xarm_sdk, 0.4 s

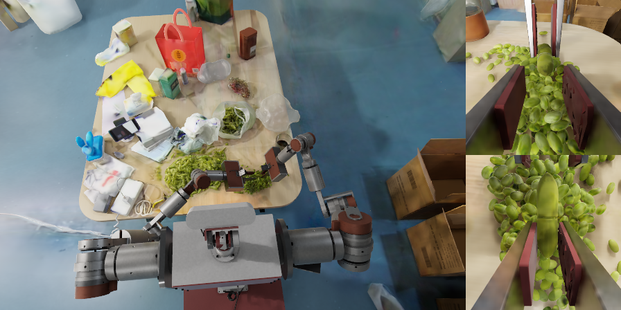R 432 -212 64, -5 42 -91, 99 11 0, 14. L 428 -152 69, 9 -90 -42, -100 -10 0, 25. Camera -122 -26 1369, 46 -2 -89, -8 -100 -2
right.set_servo_cartesian([432.2, -211.8, 64.3, -179.7, -25.0, 96.1])
right.set_gripper_position(140)
left.set_servo_cartesian([427.8, -152.1, 69.4, -179.7, -65.3, -84.8])
left.set_gripper_position(254)

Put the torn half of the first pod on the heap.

right.set_servo_cartesian([432.2, -212.1, 64.1, -179.7, -25.0, 96.1])
right.set_gripper_position(94)
left.set_servo_cartesian([429.5, -171.2, 64.4, -178.8, -65.5, -85.5])
left.set_gripper_position(250)
